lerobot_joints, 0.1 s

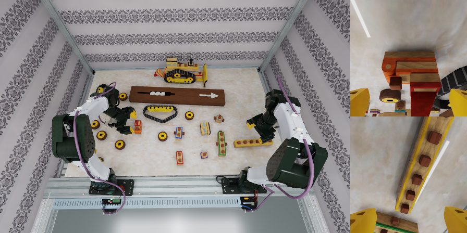R joints -18 82 63 -73 0 49, 216 -374 112, -4 1 -100, -92 -39 4, 65. L joints 2 99 66 -56 27 -88, 300 229 64, -1 -44 -90, 100 -4 1, 77. Camera -102 2 848, 49 1 -87, -1 -100 -1
{"right_j1.pos": -18.5, "right_j2.pos": 82.2, "right_j3.pos": 63.4, "right_j4.pos": -73.3, "right_j5.pos": 0.1, "right_j6.pos": 49.2, "right_grip.pos": 70, "left_j1.pos": 2.4, "left_j2.pos": 99.4, "left_j3.pos": 65.6, "left_j4.pos": -56.0, "left_j5.pos": 26.5, "left_j6.pos": -88.0, "left_grip.pos": 83}

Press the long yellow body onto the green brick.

{"right_j1.pos": -21.1, "right_j2.pos": 77.8, "right_j3.pos": 58.9, "right_j4.pos": -70.6, "right_j5.pos": -0.5, "right_j6.pos": 61.5, "right_grip.pos": 71, "left_j1.pos": 2.4, "left_j2.pos": 99.4, "left_j3.pos": 65.6, "left_j4.pos": -56.0, "left_j5.pos": 26.5, "left_j6.pos": -88.0, "left_grip.pos": 83}
